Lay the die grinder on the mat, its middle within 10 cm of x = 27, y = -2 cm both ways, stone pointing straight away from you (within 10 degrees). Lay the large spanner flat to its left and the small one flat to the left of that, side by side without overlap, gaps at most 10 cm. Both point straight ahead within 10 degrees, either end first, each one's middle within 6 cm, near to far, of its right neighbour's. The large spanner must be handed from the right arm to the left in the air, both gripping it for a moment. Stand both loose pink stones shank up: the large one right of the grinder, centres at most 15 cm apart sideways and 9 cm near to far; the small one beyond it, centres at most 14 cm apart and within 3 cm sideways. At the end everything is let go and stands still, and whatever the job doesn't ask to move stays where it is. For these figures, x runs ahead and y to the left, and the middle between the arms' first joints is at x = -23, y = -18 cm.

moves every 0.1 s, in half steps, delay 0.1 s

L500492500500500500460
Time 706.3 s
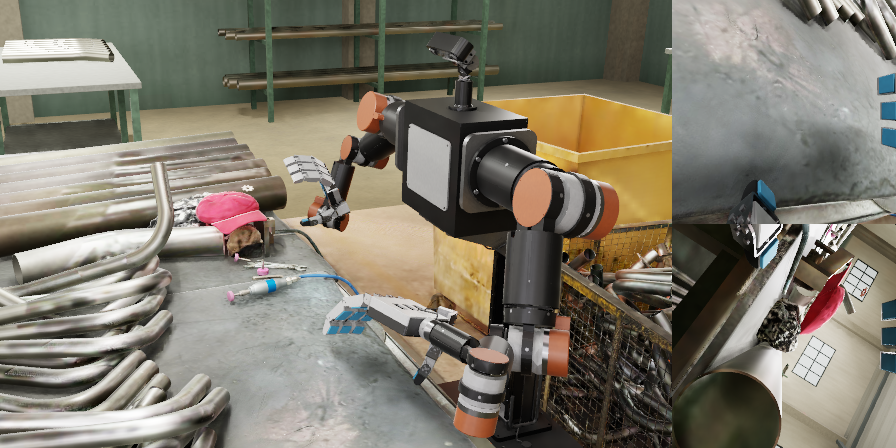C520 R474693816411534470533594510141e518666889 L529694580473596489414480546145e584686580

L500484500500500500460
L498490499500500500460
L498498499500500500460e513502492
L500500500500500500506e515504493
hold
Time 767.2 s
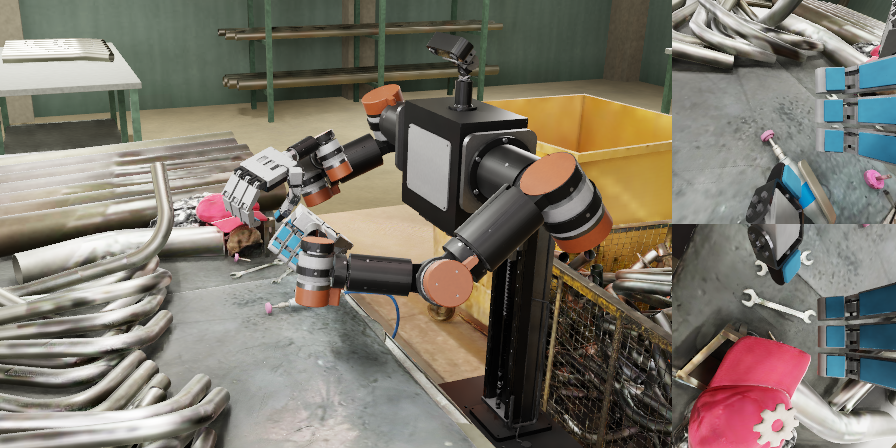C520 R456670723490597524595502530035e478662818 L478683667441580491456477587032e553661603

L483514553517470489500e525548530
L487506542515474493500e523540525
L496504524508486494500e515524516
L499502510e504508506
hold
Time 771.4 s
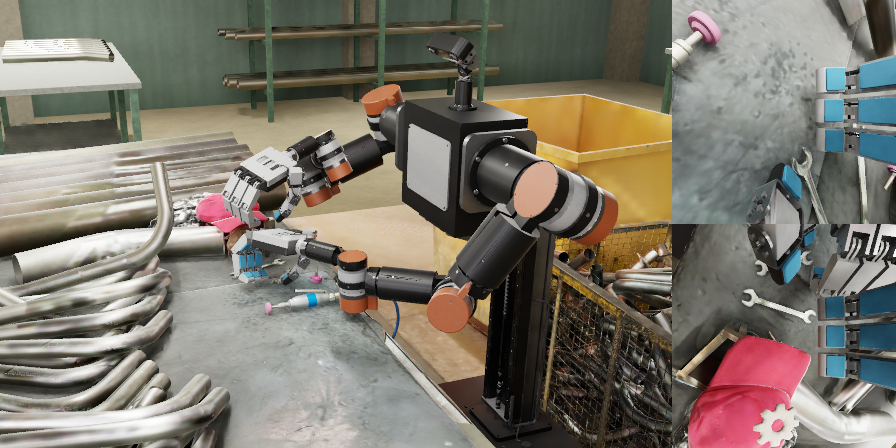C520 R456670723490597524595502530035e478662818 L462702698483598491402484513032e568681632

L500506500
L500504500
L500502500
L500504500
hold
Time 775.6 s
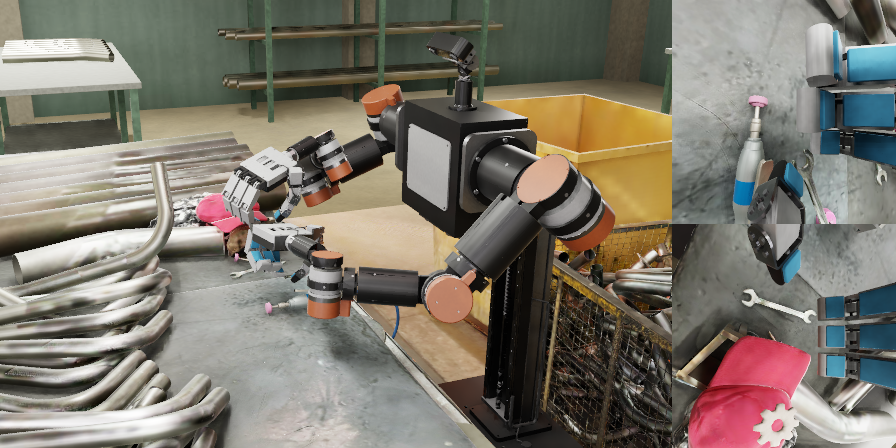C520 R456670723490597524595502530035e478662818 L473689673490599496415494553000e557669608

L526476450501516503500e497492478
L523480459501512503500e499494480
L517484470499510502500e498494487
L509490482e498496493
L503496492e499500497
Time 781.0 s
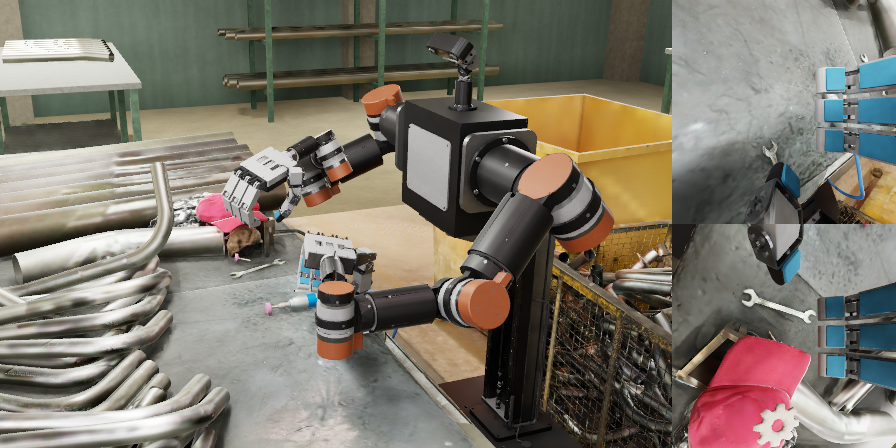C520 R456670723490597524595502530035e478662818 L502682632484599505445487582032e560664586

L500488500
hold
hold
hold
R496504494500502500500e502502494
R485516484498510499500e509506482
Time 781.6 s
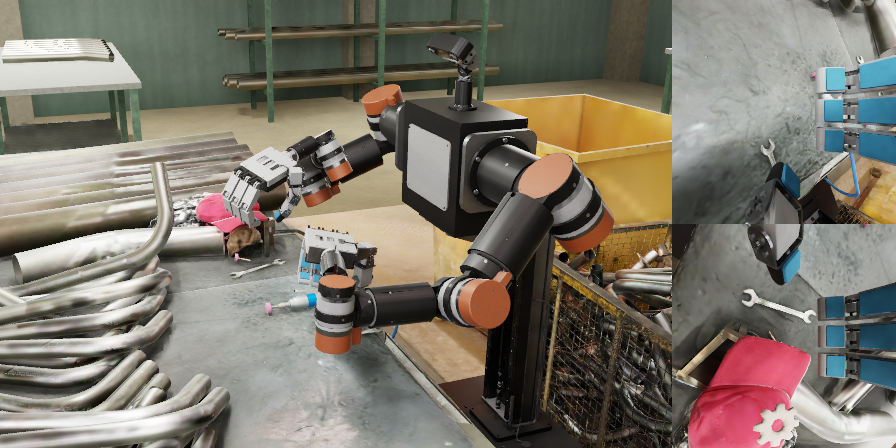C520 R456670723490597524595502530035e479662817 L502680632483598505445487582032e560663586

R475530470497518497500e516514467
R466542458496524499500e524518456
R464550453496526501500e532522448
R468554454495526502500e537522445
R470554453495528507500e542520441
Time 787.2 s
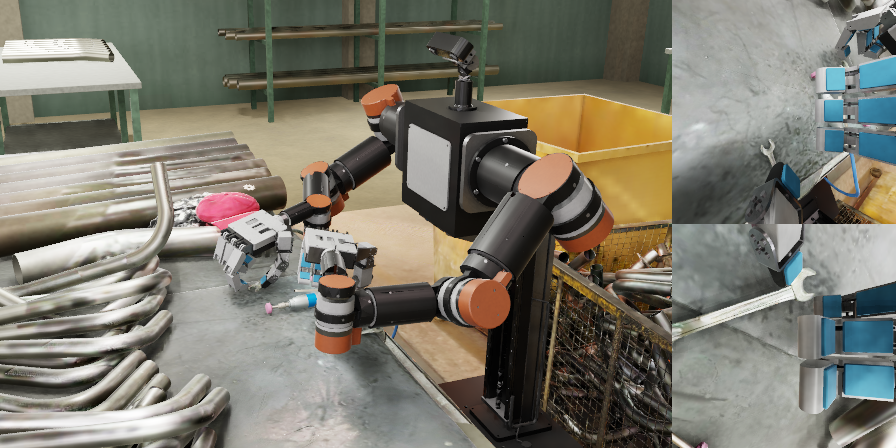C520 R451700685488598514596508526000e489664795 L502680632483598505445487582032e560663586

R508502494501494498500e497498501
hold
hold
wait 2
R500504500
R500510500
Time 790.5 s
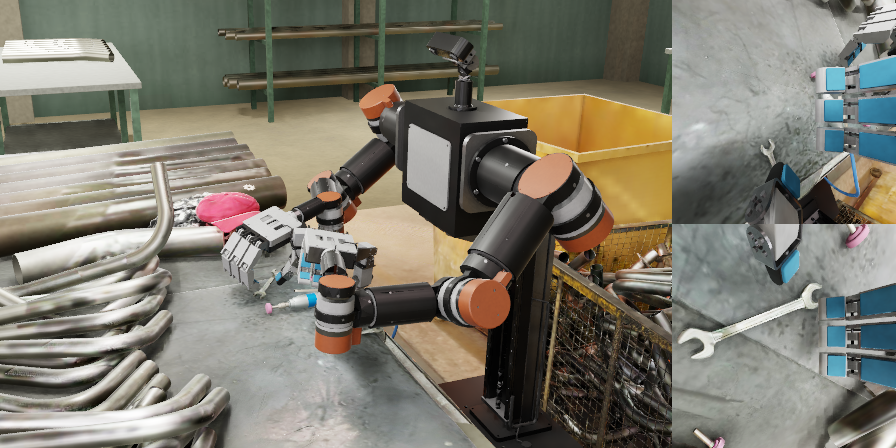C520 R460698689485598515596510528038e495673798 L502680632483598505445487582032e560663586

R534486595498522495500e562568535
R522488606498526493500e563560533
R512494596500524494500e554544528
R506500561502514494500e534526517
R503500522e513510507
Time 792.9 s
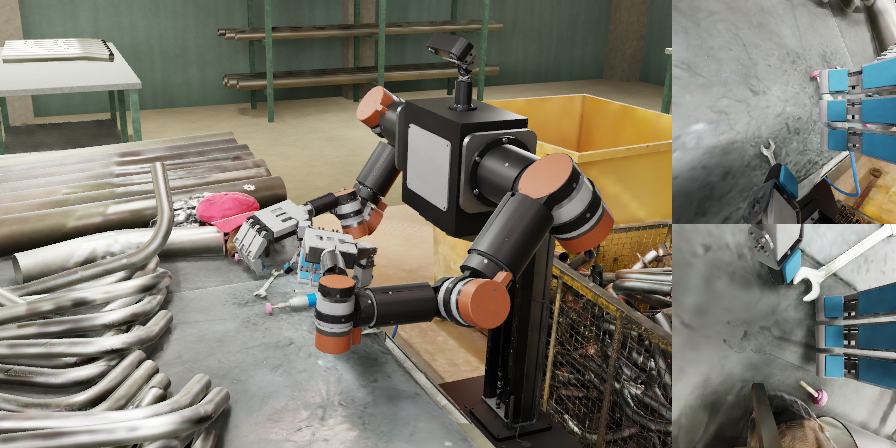C520 R462704719493598517600506508018e509691815 L502680632483598505445487582041e560663586

hold
hold
hold
hold
R500496500
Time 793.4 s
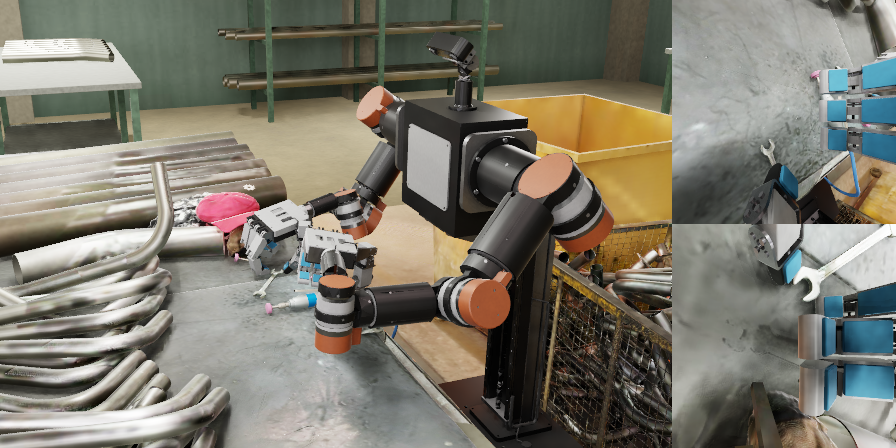C520 R461704719492598517599507508000e508691815 L502680632483598505445487582041e560663586

R500494500
R500494500
R500494500
R501494498
R501496498e484490498
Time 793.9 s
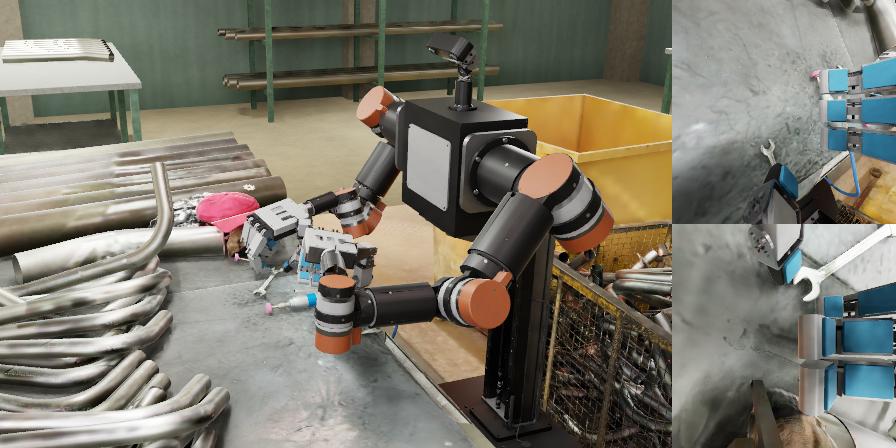C520 R461703719492598517599507508000e508690815 L502680632483598505445487582041e560663586

R501496498e481490500
R498494499
R501494498
R501496498
R501496498
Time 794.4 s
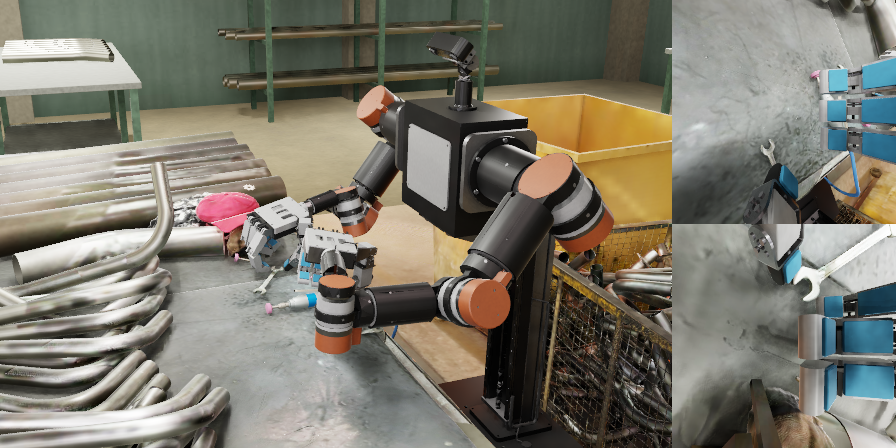C520 R462702718492598517599507508000e506689815 L502680632483598505445487582041e560663586

R501494498
R501494496e486490497
R501496496e484490496
hold
hold
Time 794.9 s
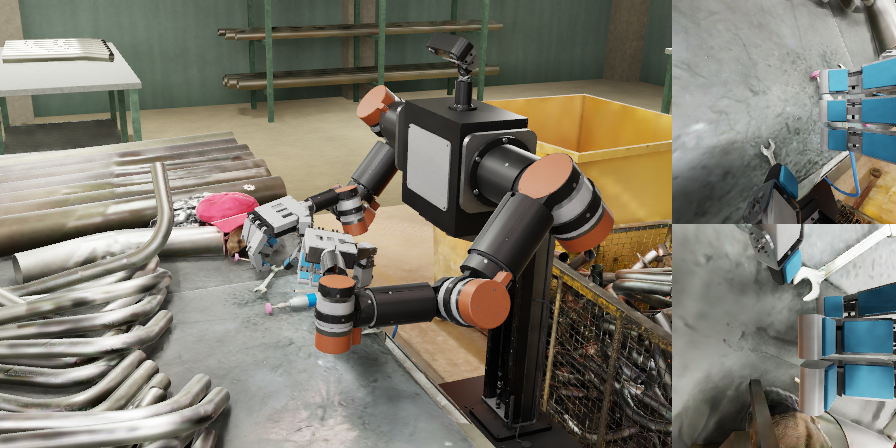C520 R462701718492598517599507508000e504687813 L502680632483598505445487582041e560663586

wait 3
R505494498500504500500e500498489
R515482493500510500500e503492467
R530470487498518499500e507486445
R541462487496520499500e510480436
R542460490497518501500e513480441
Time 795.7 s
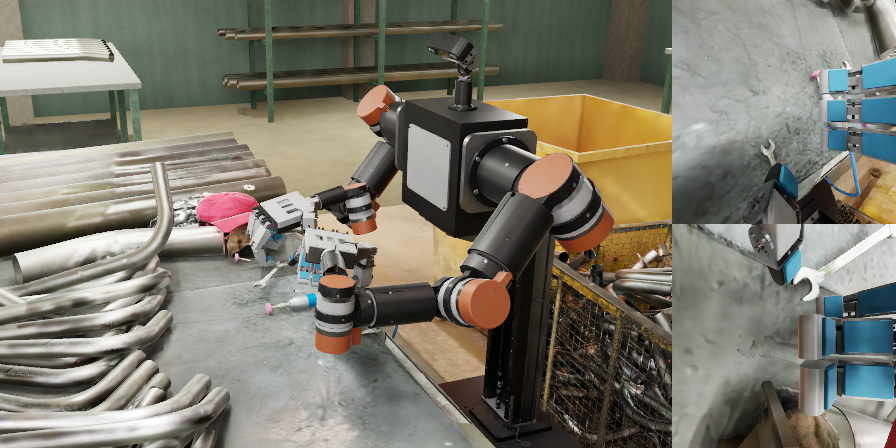C520 R466696716494598517600506497000e505686807 L502680632483598505445487582041e560663586

R530474494497512501500e510486459
R512490496e504494484
hold
hold
hold
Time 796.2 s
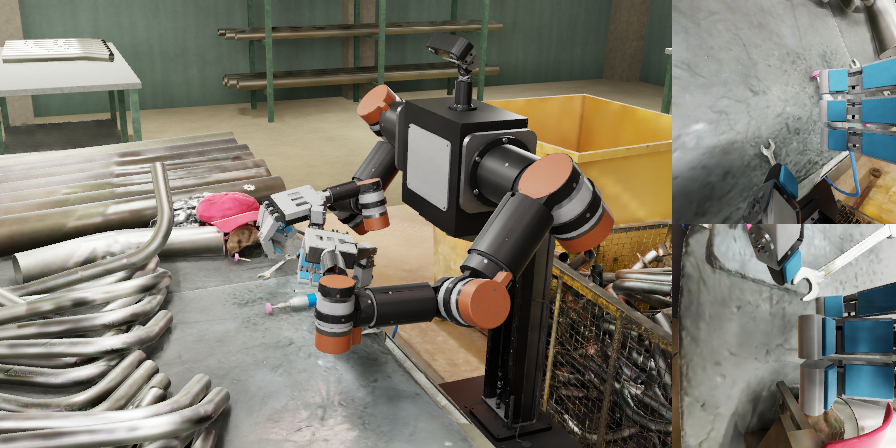C520 R471692715495599516599507490000e506683799 L502680632483598505445487582041e560663587

hold
L494504511499498497500e498502506
L478512537492490493500e494510523
L460516571486482491500e490522545
L445512593486474493500e488526564
L434500602487466495500e491528573
L428482600493460502500e492524576
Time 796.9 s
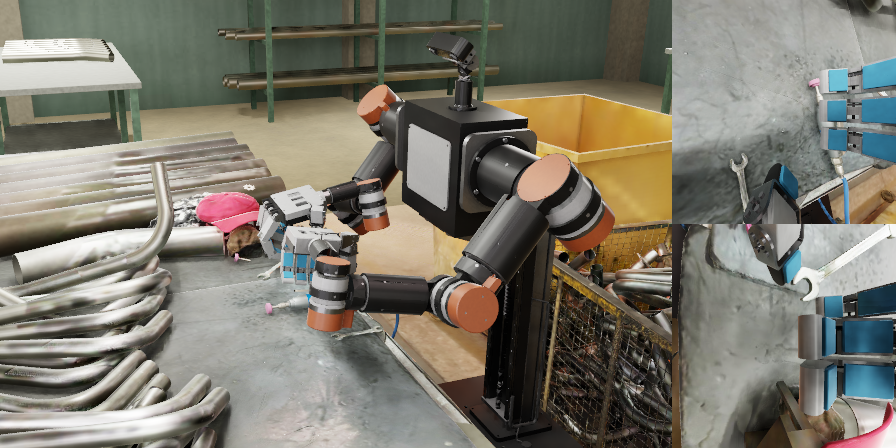C520 R471692715495599516599507490000e506683799 L490683651492599491428500569041e558668598

L434466585500462506500e496522571
L449464560502470507500e497512556
L468472537502480505500e500508536
L489488513501492503500e502504513
hold
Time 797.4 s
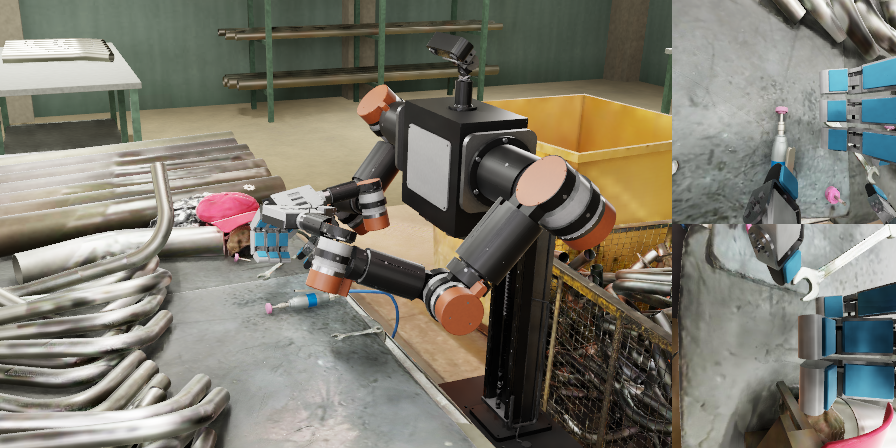C520 R471692715495599516599507490000e506683799 L478676665490599489413497550041e557671611

hold
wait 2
L495506507499496497500e501500504
L484520522496486492500e499500515
L471532540493476489500e499502525
L460534553491468490500e500500534
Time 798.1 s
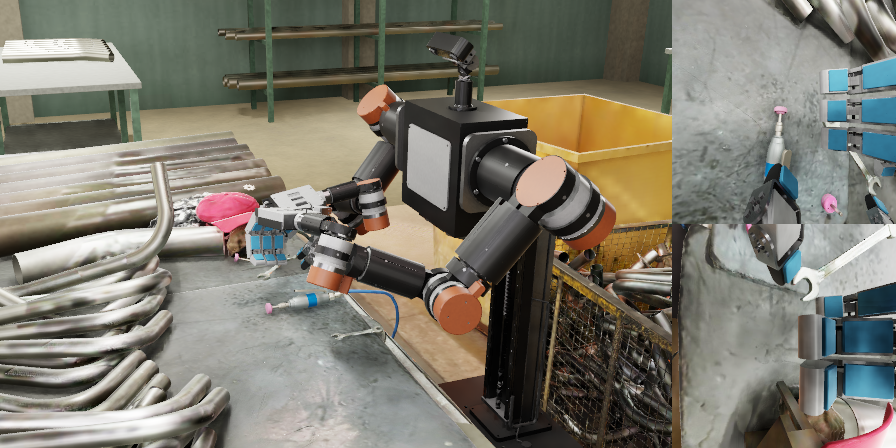C520 R471692715495599516599507490000e506683799 L474680669497599485408503540042e557672615

L455528560491466497500e501500539
L454516562492468506500e501500539
L462500559495474513500e503500533
L470490547497480514500e503500527
L483490530499490510500e502498518
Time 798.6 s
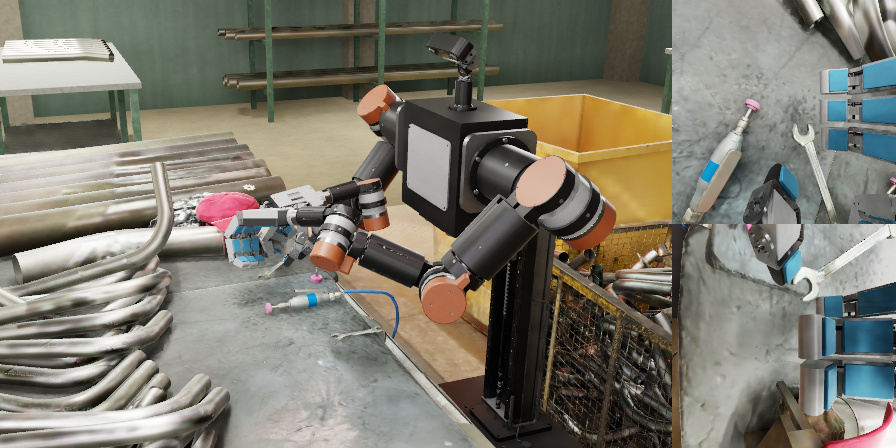C520 R471692715495599516599507490000e506683799 L464683683498598480401500514042e558672622

L493496513e500500506
hold
hold
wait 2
L496510494e501502496
L480532478e502504488
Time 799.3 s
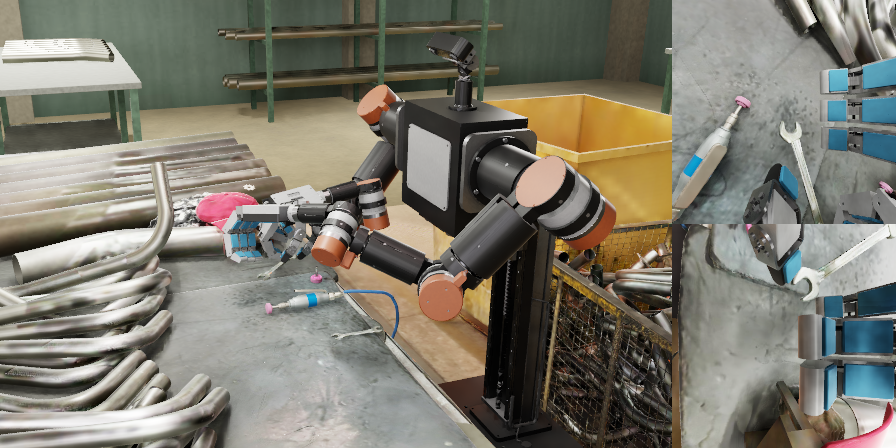C520 R471692715495599516599507490000e506683799 L462682685495598479401497511042e558672624

L471550462501498498500e502506484
L476544466501496498500e503506486
L491520484e503504492
L499504497
hold
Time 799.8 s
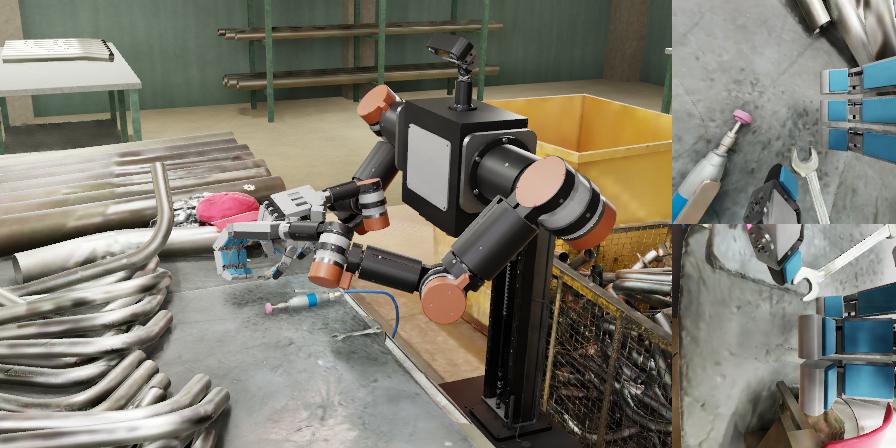C520 R471692715495599516599507490000e506683799 L457691679496598479400498509042e558672622

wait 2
L500502500500500500493
L497504501500500500493
L497504501
L499502502e495494483
L499504502e495492479
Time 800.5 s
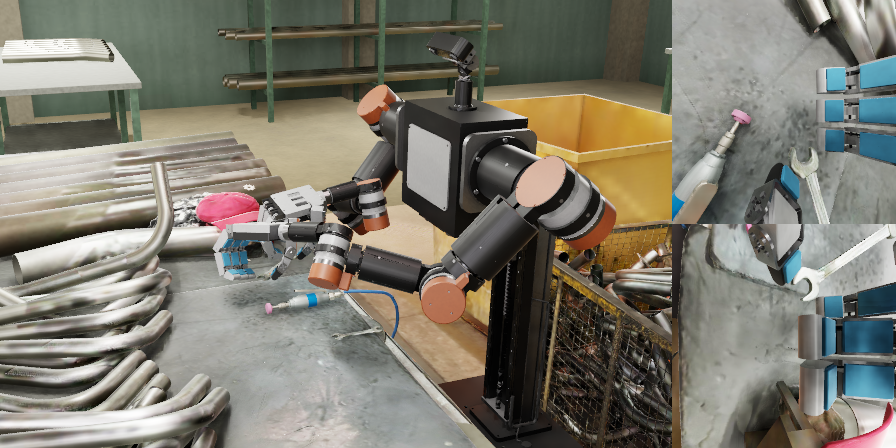C520 R471692715495599516599507490000e506683799 L457691679496598479400498509034e558672622

L498506499
L497504501
L497504501
hold
L500500500500500500495e495492483
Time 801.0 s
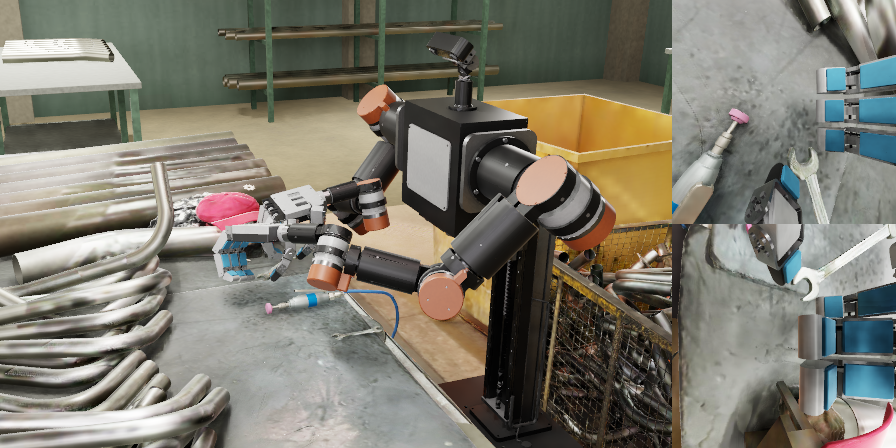C520 R471692715495599516599507490000e506683799 L456692680496598479400498510034e557671619

L500498500500500500495e494490481
hold
L500502500
L500502500500500500469
L500500500500500500469
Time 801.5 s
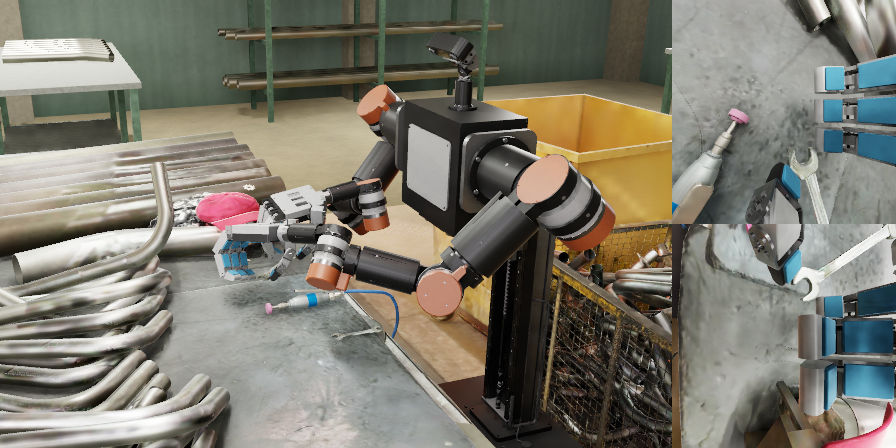C520 R471692715495599516599507490000e506683799 L456692680496598479400497509016e557670617

hold
hold
hold
hold
hold
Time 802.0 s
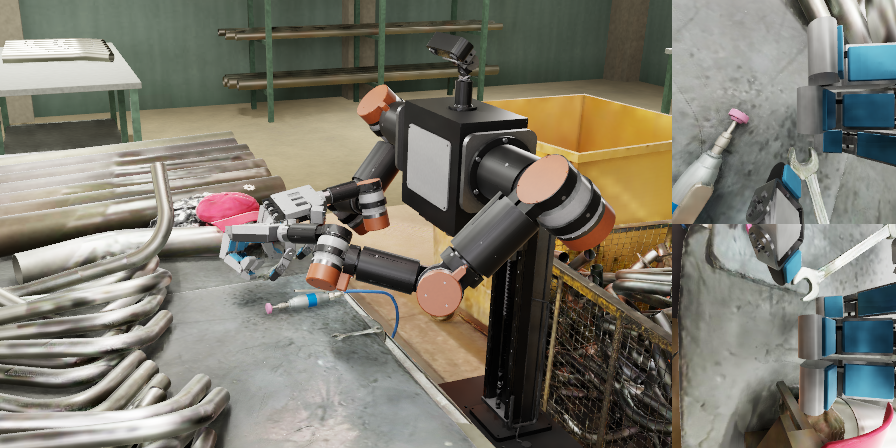C520 R471692715495599516599507490000e506683799 L456692680496598479400497509000e557670617

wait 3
R500500500500500500540
R500500500500500500540
R500500500500500500525
R500500500500500500508
hold
hold
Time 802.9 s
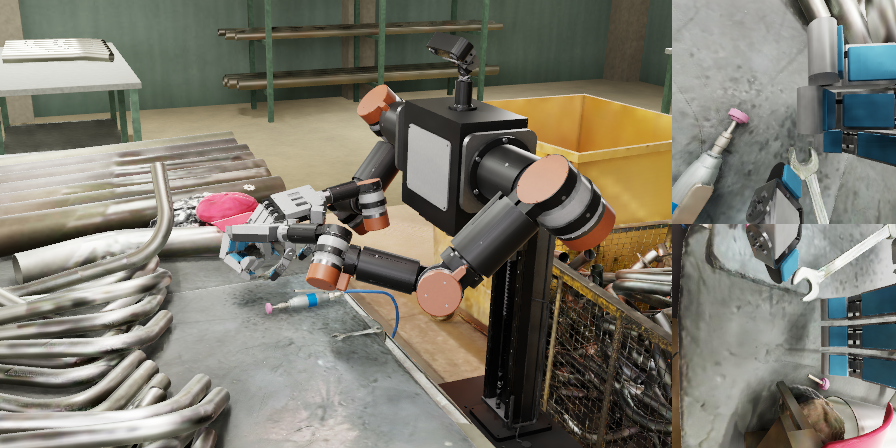C520 R471692715495599516599507490042e506683799 L456692680496598479400497509000e557670617

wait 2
R500494500
R500488500
R500480500
R500476500e476478489
R501486498e479482494
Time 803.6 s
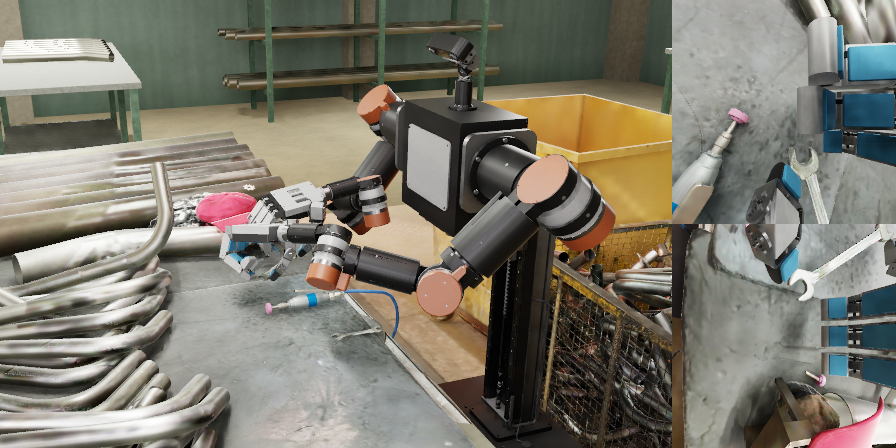C520 R471688715496599516599506489043e505682798 L456692680496598479400497509000e557670617

R498496499
hold
hold
L500502494e500500500
L502506482497504497500e499498497
L504508465493508491500e493494495
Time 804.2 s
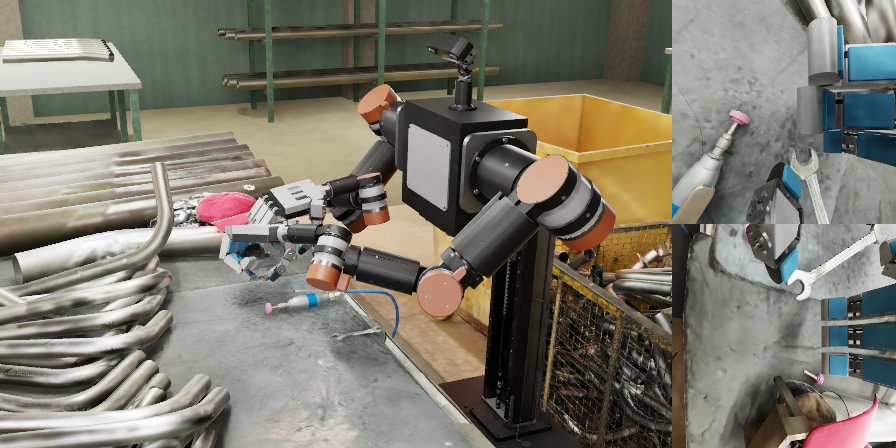C520 R471688715495599516599507490043e503680798 L456693679496598478401498510000e556670617

L507506451493512491500e491490495
L511502445493518491500e491490490
L517498442494522492500e489486490
L518486445499526497500e490486488
L521480448502528501500e490486488
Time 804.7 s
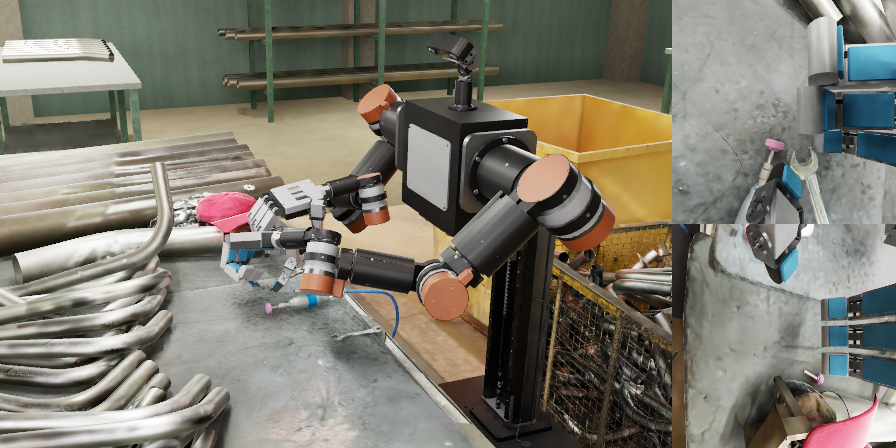C520 R471688715495599516599507490043e503680798 L460693665498596472404506528000e554667615

L519474452502528505500e490486488
L519470458504526508500e490486488
L516470467507522509500e493490489
L511474476507516511500e494494492
L507484486504510506500e498496495
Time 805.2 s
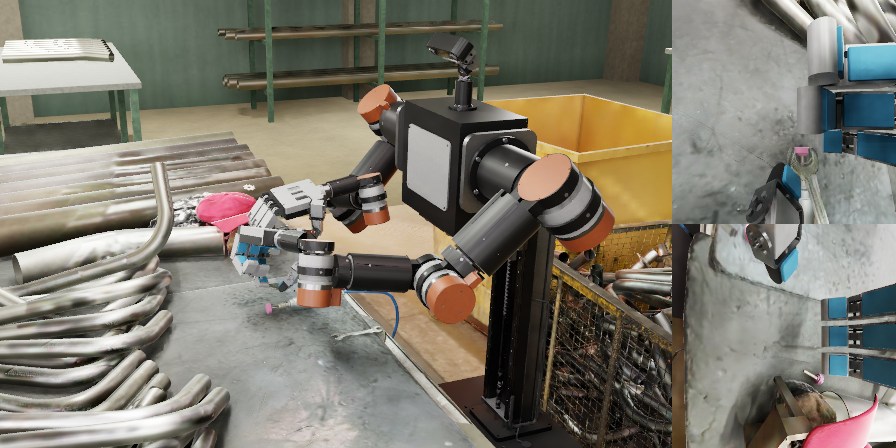C520 R471688715495599516599507490043e503680798 L465686654483596478414497552000e552664612

L502496494e499498497
hold
hold
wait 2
L501508490498500499500e501500498
L504530470492504497500e497496497
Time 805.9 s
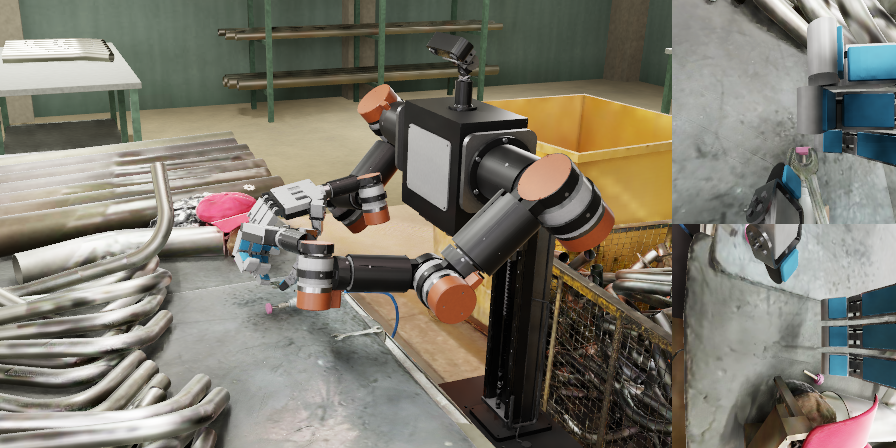C520 R471688715495599516599507490043e503680798 L466686652483596478415497553000e551662611

L516552450491512495500e492486493
L530560447494520492500e487480489
L543558456501526492500e486476486
L552544474508528494500e488478485
L553526494514530497500e490480486
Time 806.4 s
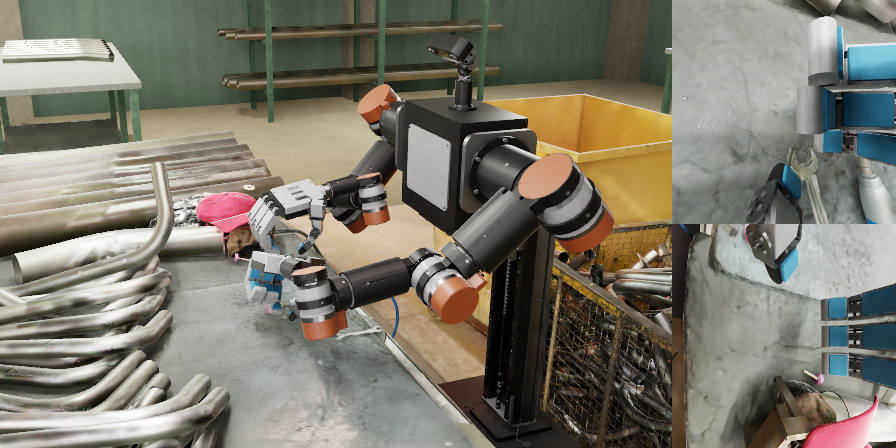C520 R471688715495599516599507490043e503680798 L473699641483596477426503568000e549659609

L547512506515526499500e492482487
L527500508510514501500e498496493
L510500501e501500498
hold
hold
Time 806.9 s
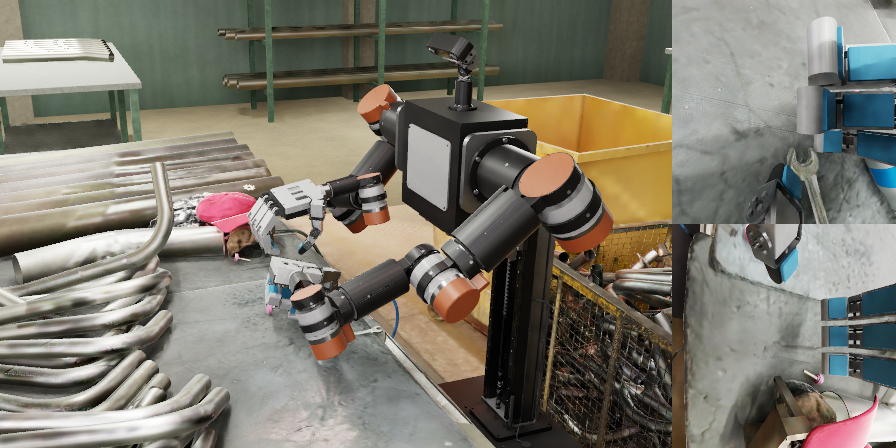C520 R471688715495599516599507490043e503680798 L481702641480597488438497578000e547656606

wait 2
L500504500
L500510500
L500508500
hold
L500502500500500500540
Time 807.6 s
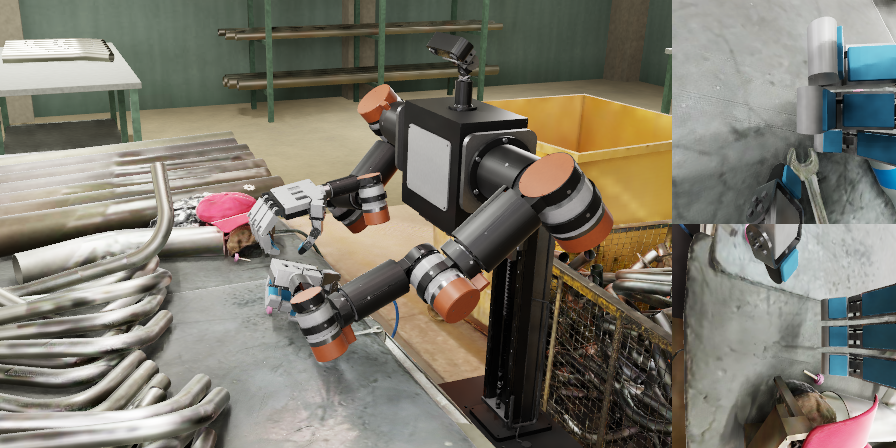C520 R471688715495599516599507490043e503680798 L481703641480597488438497578000e547656606

L500502500500500500540
L500500500500500500520
hold
hold
hold
